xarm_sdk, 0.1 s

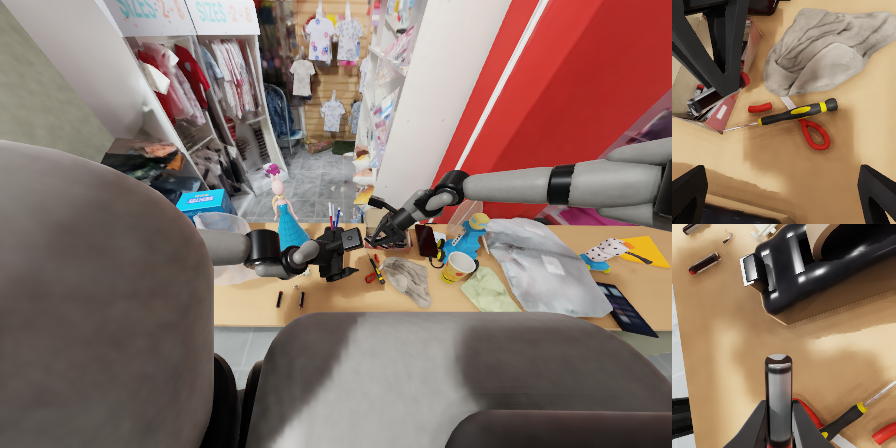R 421 -58 144, -16 66 -74, 87 -26 -41, 11. L 353 16 167, 32 -74 -60, -94 -16 -30, 75. Base. Camera 61 60 592, 70 0 -72, 0 -100 0
right.set_servo_cartesian([421.4, -58.1, 144.0, -150.7, -32.4, 57.0])
right.set_gripper_position(108)
left.set_servo_cartesian([352.7, 15.9, 166.9, -153.4, -48.1, -100.8])
left.set_gripper_position(708)
base.move(0.0, 0.0, 0.0)

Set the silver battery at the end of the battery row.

right.set_servo_cartesian([412.8, -55.0, 146.3, -145.5, -32.1, 47.4])
right.set_gripper_position(0)
left.set_servo_cartesian([352.8, 13.9, 168.3, -151.8, -50.1, -102.0])
left.set_gripper_position(717)
